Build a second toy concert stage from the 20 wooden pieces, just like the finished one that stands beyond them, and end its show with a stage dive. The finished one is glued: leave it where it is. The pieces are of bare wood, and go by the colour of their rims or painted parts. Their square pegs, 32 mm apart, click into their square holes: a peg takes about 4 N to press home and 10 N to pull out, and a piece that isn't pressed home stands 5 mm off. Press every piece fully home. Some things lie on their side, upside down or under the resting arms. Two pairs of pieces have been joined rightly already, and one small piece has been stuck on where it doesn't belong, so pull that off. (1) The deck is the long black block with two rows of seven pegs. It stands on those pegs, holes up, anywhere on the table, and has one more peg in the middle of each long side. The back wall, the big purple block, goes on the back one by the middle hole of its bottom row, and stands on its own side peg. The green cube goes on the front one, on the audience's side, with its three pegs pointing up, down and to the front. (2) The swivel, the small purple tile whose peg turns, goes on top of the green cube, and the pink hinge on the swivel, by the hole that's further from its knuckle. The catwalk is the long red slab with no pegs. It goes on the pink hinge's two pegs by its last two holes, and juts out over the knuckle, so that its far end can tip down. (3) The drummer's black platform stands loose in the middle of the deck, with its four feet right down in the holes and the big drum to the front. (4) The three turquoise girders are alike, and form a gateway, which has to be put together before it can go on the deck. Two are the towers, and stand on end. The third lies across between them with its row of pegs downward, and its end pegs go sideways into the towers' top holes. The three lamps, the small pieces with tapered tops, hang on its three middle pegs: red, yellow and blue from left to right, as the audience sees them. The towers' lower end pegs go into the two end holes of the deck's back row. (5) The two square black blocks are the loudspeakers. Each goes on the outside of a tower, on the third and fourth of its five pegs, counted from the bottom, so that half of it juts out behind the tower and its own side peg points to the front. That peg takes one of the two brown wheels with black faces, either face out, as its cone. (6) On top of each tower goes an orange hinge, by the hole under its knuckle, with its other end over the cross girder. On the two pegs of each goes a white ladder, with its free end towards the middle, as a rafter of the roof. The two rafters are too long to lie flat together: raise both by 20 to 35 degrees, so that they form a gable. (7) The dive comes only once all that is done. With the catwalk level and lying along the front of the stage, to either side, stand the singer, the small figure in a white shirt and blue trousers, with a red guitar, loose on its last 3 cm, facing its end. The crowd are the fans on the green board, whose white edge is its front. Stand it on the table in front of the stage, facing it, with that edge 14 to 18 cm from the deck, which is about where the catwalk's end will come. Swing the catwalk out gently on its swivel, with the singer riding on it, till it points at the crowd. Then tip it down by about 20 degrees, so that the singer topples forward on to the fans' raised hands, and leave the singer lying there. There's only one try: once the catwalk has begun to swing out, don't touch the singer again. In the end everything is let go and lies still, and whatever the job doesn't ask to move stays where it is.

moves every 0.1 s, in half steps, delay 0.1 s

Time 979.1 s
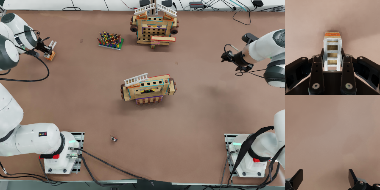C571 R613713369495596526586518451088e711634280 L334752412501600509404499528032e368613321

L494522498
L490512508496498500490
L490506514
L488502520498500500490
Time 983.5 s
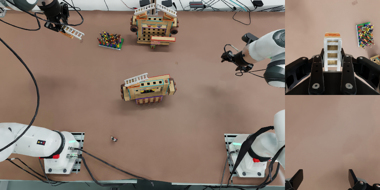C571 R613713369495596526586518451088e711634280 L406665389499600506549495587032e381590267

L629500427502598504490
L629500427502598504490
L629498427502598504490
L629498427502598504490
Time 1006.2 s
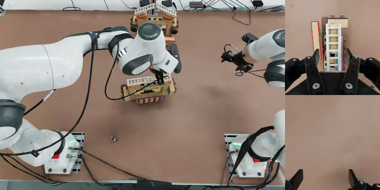C571 R613713369495596526586518451088e711634280 L516694342518598503515501401056e403596283

L508496500
L506498500
L504498500
L504498500
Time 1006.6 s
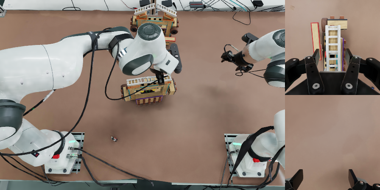C571 R613713369495596526586518451088e711634280 L516694342519598503514501401056e403596283

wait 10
L504518500
L506536502
L510550502
L512558502
L510554502
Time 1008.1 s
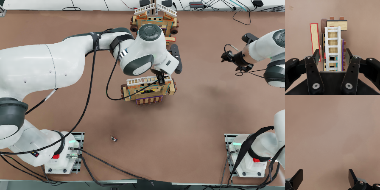C571 R613713369495596526586518451088e711634280 L518698342520598502514499401056e404597285

L506546502
L502532502
L498518502
L496510502506500502500
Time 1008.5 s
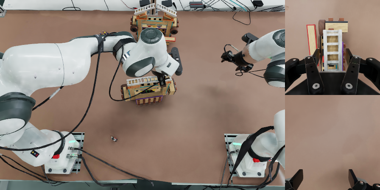C571 R613713369495596526586518451088e711634280 L519703342520598500514497401056e406598288

L494508504506500502500
L494508504506500502500
L494508504506500502500
L494508504506500502500
L494506502
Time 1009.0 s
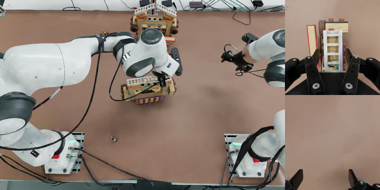C571 R613713369495596526586518451088e711634280 L519703342520598501514498401056e406598288

L494504502
L496502502
L496500502
L496498502
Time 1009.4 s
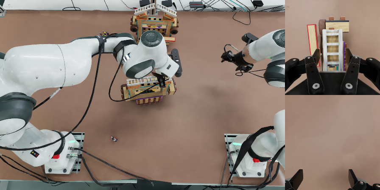C571 R613713369495596526586518451088e711634280 L519704342520598502514500401056e406598288

hold
hold
hold
hold
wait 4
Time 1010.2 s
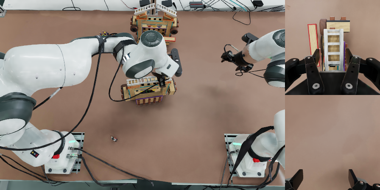C571 R613713369495596526586518451088e711634280 L519704342520598503514500401056e406598288

L498500498500500502460
L500500498500500502460
L500500498500500500460
L500500500500500500462
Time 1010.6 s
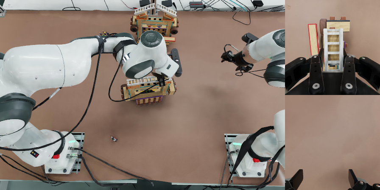C571 R613713369495596526586518451088e711634280 L519704342520598503515500401032e406598288

L500500500500500500468
L500500500500500500468
L500500500500500500468
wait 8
L500500500500500504490
L500498500498500506490
L500496500498500514490
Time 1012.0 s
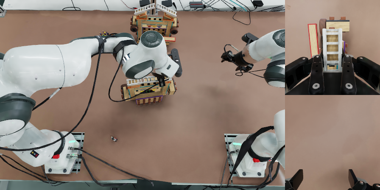C571 R613713369495596526586518451088e711634280 L519704342519598504515501401032e406598287

L500492500496500522490
L504490502494500532490
L510492506492500536490
L516496508490500540490
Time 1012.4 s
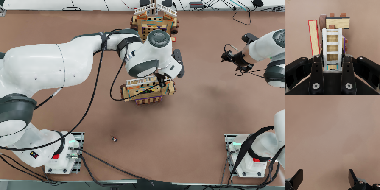C571 R613713369495596526586518451088e711634280 L517701341509600504514503401032e408599288

L522500510488498540490
L522502512488498538490
L522502512488498534490
L520502512490498528490
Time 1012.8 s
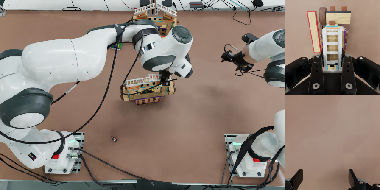C571 R613713369495596526586518451088e711634280 L517700341488599501514503401032e417606294

L518502508492500524490
L516504508492500518490
L514504508494500512490
L514506506494500508490
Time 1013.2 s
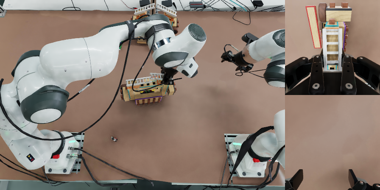C571 R613713369495596526586518451088e711634280 L518699341478598499514502401032e424611297

L512506506494500504490
L512506506
L512506506
L510506506
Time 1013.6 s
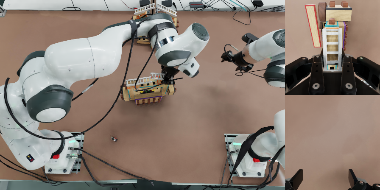C571 R613713369495596526586518451088e711634280 L518699342476597498515501401032e426613298

L510506506
L510506506
L508506504
L508504502
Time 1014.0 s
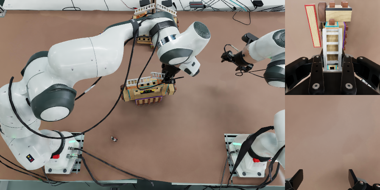C571 R613713369495596526586518451088e711634280 L519699342475597496516500401032e427615299

L506504500
L506504500
L506504500
L506504500
L506504500
L506504500
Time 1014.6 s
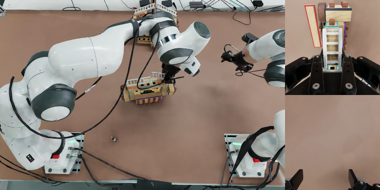C571 R613713369495596526586518451088e711634280 L519699342475597496515500401032e427615299

L506504500
L506504500
L506504500
L504502500500500498519
L502498500500500498519
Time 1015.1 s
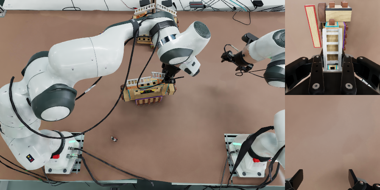C571 R613713369495596526586518451088e711634280 L519699342475597496515500401032e427615299

L502498500500500498519
L498498500500500500512
L488492496
L486486496
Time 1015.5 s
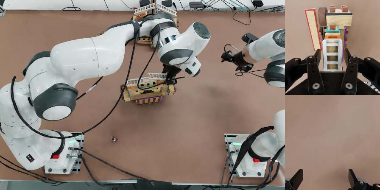C571 R613713369495596526586518451088e711634280 L521701343477597496514500401051e428616300

L486482496
L484482496
L484482496
L482484494
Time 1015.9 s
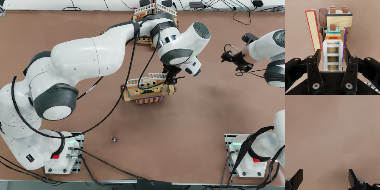C571 R613713369495596526586518451088e711634280 L521701343477597496514500401051e428616300

L484488494
L488492496
L492496496
L494502496
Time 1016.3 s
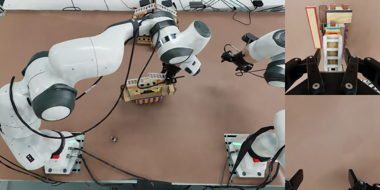C571 R613713369495596526586518451088e711634280 L520699343476597497514500401051e427615299

L496504496
L496506498
L496504498
hold
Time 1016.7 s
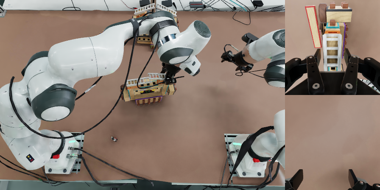C571 R613713369495596526586518451088e711634280 L519699343475597496514500401051e427615299

hold
hold
hold
hold
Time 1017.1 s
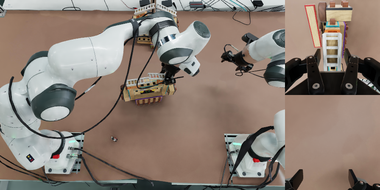C571 R613713369495596526586518451088e711634280 L519699342475597496514500401051e427615299

L504502500
L506494500
L508488500
L510476500
L514466500
L514460502
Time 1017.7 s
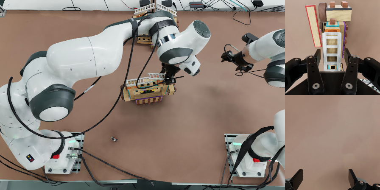C571 R613713369495596526586518451088e711634280 L519698342476597497514500401051e427614299

L514458502
L514462502
L516468502
L516476500
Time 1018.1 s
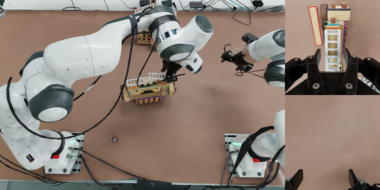C571 R613713369495596526586518451088e711634280 L520692343477597497515501401051e426614299

L516482500
L514492500
L514496500
L514500502
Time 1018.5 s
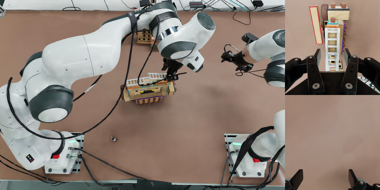C571 R613713369495596526586518451088e711634280 L520689343477597498515501401051e427614298

L514500502
L514502502
L514502502
L516500504
L516496508
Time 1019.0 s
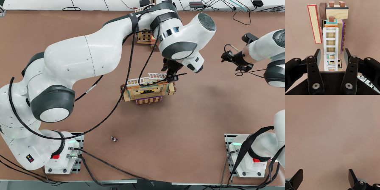C571 R613713369495596526586518451088e711634280 L520690342475597496515500401051e428615299

L512490510
L506486510
L502486508
L498490504
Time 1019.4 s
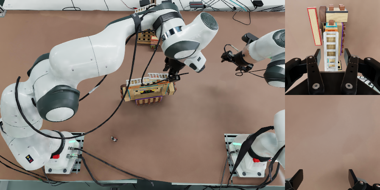C571 R613713369495596526586518451088e711634280 L522690342475597496515499401051e430617299

L496496500
L496500498
L496502498
L494502498
L494502500
L494500500
L494500498
L496500498
L496500498
L496500498
hold
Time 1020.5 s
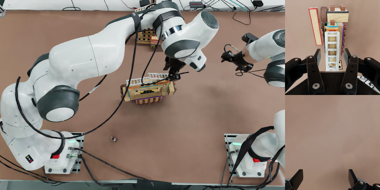C571 R613713369495596526586518451088e711634280 L522690343475597496514500401051e430617299

hold
hold
hold
hold
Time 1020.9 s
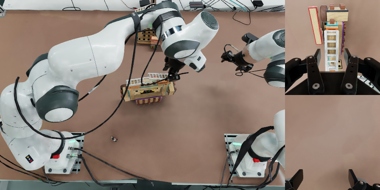C571 R613713369495596526586518451088e711634280 L521689343475597496514500401051e429617299

hold
L502502502
L504502502
L502488500502500490504
L500474500502500484500
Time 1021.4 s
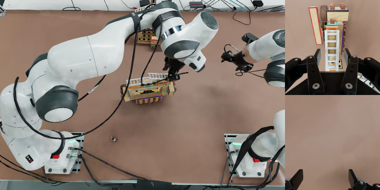C571 R613713369495596526586518451088e711634280 L522689343476597497514500401051e428616299

L488474496504500464500
L476476486504500450500
L466486478500498456500
L448494474500498458500
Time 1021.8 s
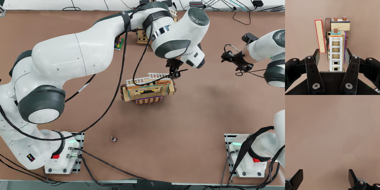C571 R613713369495596526586518451088e711634280 L524686346497600502513502401055e418607294

L450500470502498458500
L466516470500498466500
L476530472498498476500
L488524474496498488500
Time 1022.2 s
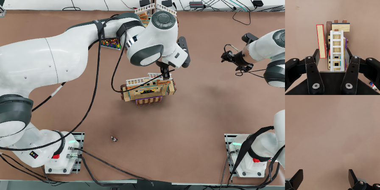C571 R613713369495596526586518451088e711634280 L518687345513599505514503401055e406598287

L504512478494498492500
L514500482492498494500
L518492484492498494500
L518490486492498494500
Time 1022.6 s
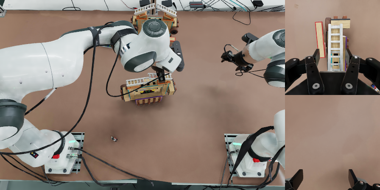C571 R613713369495596526586518451088e711634280 L516690344515599506514504401055e403596284

L518490486492498494500
L514490490494498494500
L510492494
L506492498
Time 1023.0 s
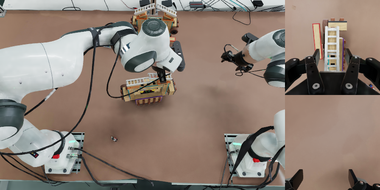C571 R613713369495596526586518451088e711634280 L517690342517599503515501401055e403596284

L504494500
L504496500
hold
hold
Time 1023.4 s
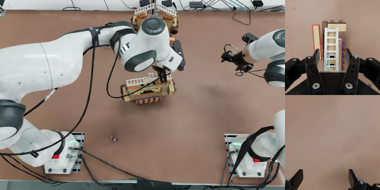C571 R613713369495596526586518451088e711634280 L518689342518598503515500401055e403596284

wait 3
L502520500
L506536502
L508552502
L512562502
L510560502
